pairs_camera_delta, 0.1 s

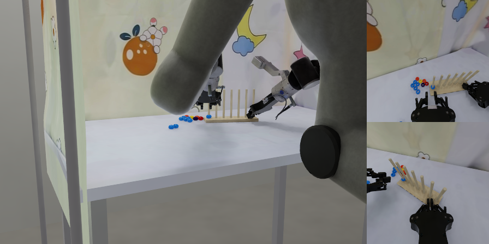R 229 -23 1347, -51 46 72, 77 -13 63, 3. L 75 -56 1299, 0 43 90, 100 -1 1, 20. Camera 271, 0 -98 -20

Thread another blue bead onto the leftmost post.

R: position x=+1 y=+7 z=-1 rotation rx=-0.9 ry=+0.1 rz=-0.5 grip=+1 | L: position x=-16 y=+8 z=-16 rotation rx=-0.4 ry=-2.4 rz=-0.1 grip=+11
